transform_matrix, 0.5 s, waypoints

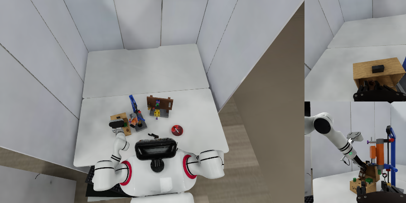R 261 38 149, 53 85 0, 85 -53 0, 45. L 414 265 126, 73 23 -65, 15 -97 -18, 20. Camera -112 20 1326, 49 -3 -87, -10 -100 -2
right matrix: 0.000 0.848 0.530 0.261 0.001 -0.530 0.848 0.038 1.000 0.000 -0.001 0.149; gripper: 0.045
left matrix: 0.670 0.150 0.727 0.414 -0.032 -0.972 0.231 0.265 0.741 -0.179 -0.647 0.126; gripper: 0.020

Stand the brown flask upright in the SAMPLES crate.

right matrix: -0.002 0.848 0.529 0.261 0.001 -0.529 0.848 0.038 1.000 0.002 0.000 0.149; gripper: 0.046
left matrix: 0.683 0.155 0.714 0.415 -0.020 -0.973 0.230 0.265 0.731 -0.171 -0.661 0.120; gripper: 0.009
